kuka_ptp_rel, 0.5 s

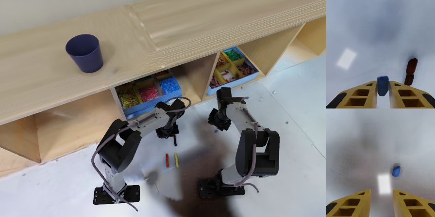R joints -4 89 57 -51 0 34, 282 -249 66, 12 0 -99, -61 -79 -7, 22. L joints -43 107 73 -54 0 -49, 252 -6 47, 4 -3 -100, 9 -100 3, 10. Camera -99 31 913, 50 -3 -86, -6 -100 0

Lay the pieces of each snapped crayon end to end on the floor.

R: PTP_REL {A1 -1.84, A2 1.33, A3 -1.19, A4 0.99, A5 0.18, A6 0.82}
R: GRIP(22.7)
L: PTP_REL {A1 0.37, A2 2.71, A3 -0.39, A4 1.23, A5 -0.28, A6 2.55}
L: GRIP(0.0)
